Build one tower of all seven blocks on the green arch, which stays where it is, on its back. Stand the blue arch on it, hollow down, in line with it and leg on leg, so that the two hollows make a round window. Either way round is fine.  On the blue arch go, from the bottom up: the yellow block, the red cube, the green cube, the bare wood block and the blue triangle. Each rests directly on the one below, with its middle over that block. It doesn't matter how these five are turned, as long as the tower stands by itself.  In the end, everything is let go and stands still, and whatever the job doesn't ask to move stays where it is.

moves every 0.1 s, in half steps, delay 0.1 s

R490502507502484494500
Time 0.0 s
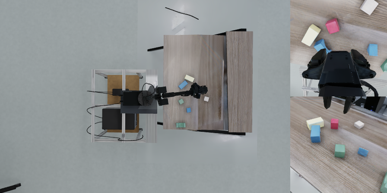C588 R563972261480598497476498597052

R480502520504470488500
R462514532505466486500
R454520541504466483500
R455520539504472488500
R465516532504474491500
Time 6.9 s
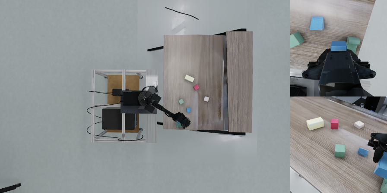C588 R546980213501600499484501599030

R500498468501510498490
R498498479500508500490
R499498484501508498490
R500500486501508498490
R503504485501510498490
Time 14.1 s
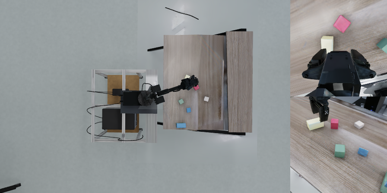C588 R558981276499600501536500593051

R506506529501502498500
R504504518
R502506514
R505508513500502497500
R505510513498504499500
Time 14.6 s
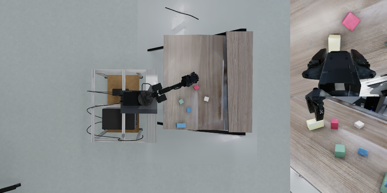C588 R558983280499600500538500593051

R505512513
R505512513501502498500
R504508508
R502502504
R502498504
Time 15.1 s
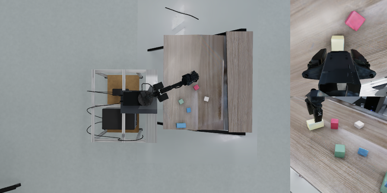C588 R559985282499600500540500592051

R502498504
R503498502
R503500502
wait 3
R496510499497500500500
R487522498
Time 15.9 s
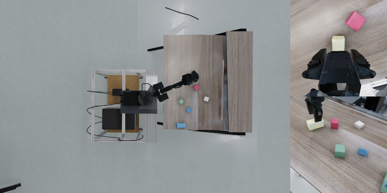C588 R559985282500600501540500592051

R488530496
R492530497
R495528497
R495522497
R495520497
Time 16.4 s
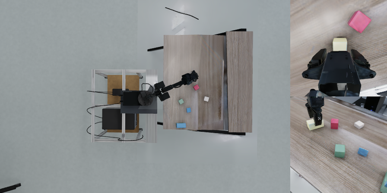C588 R559990283501600501540499592051

R495514497
R495514497
R495516497
R495516497
R495512497498498503462
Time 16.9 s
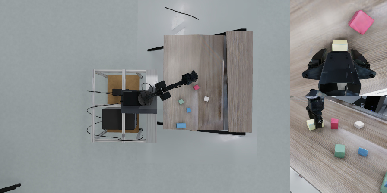C588 R559993283501600501540499592051

R495506497498498503462
R495504497498498503476
R497504498499500502484
R497504498499500502484
R497502498499498502484
R497502498
R497502498
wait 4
R499474494499496502490
R500448493500494500490
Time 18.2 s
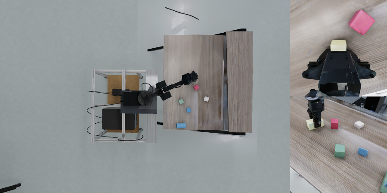C588 R559994283501600500540500592030

R498430472501490498490
R499422453502486494490
R498436437502490494490
R496456426502494497490
R494466422501496498490
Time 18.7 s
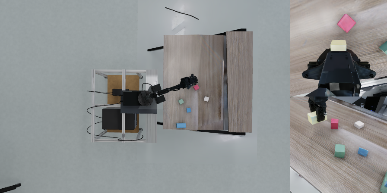C588 R557982275500600500528500596030

R497474446
R498478444502500497490
R492482433501494498490
R490482421501496498490
R493484441
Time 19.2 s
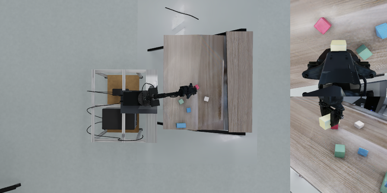C588 R555979259500600499521501598030

R493484441501502498490
R490484431501496498490
R488484420500496497490
R493486441
R492486443501502498490
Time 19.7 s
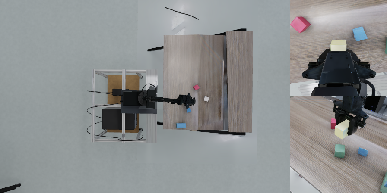C588 R553977244501600499515501599030

R490484431501496498490
R488484417502498497490
R491486440502500497490
R490486441501502498490
R489484433501496498490
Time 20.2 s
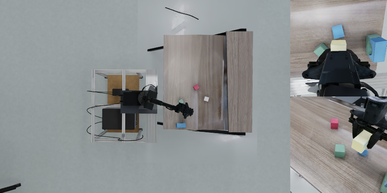C588 R550976229499600499508501600030

R490484421502498497490
R493486441
R493492451501502498490
R495494452501496498490
R494496454501498498490
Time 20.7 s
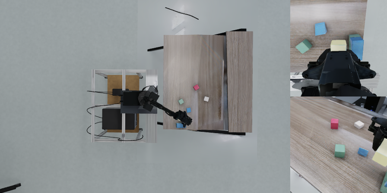C588 R548974216500600499502501600030

R494496461
R497494470501500498490
R498494479
R499498484502498497490
R500500486
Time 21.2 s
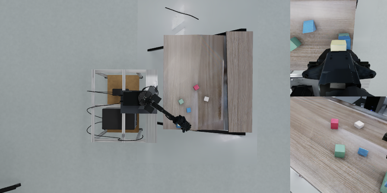C588 R546975208500600499499501600030

R500502486501498498490
R503504485
R502504487501498496490
R501500488
R504496491
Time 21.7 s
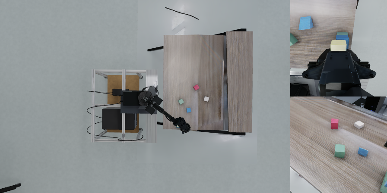C588 R545977206498600501496499600030

R505494493
R506494495
R506492495496502495490
R506492495
R505494496
R502496497
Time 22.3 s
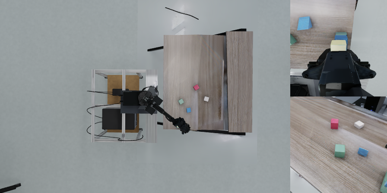C588 R545977206499600501496499600030

R501496498
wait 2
R493508500502500501490
R487516501503502502490
R490516500
R494516501
